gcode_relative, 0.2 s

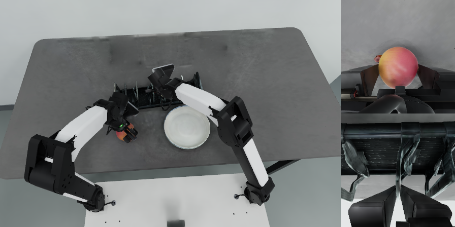R 470 32 70, 65 6 -76, -9 100 0, 5. L 272 204 39, 11 -7 -99, 71 70 3, 71. Camera -87 28 859, 47 -2 -88, -4 -100 0

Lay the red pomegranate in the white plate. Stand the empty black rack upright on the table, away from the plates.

T1 G91 G1 X1.4 Y-0.4 Z1.7 A-0.1 B-0.7 C-0.5 S0.0
T2 G91 G1 X0.0 Y0.0 Z0.0 A0.0 B0.0 C0.0 S58.0
